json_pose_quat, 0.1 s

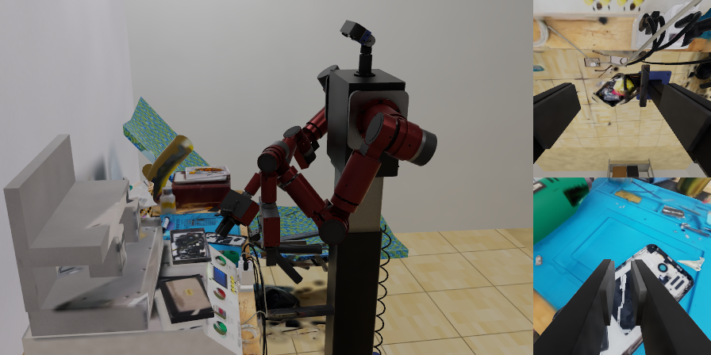R 499 76 44, 60 37 -71, 52 -85 1, 14. L 370 429 139, -2 -2 -100, -1 -100 2, 78. Camera 517 1776 864, -10 -93 -34, -99 10 0
{"right": {"position": [0.499, 0.076, 0.044], "rotation": [0.101, -0.890, -0.253, -0.367], "gripper": 0.014}, "left": {"position": [0.370, 0.429, 0.139], "rotation": [0.008, 1.000, -0.005, -0.008], "gripper": 0.078}}

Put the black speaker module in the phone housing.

{"right": {"position": [0.500, 0.075, 0.054], "rotation": [0.103, -0.890, -0.248, -0.368], "gripper": 0.054}}
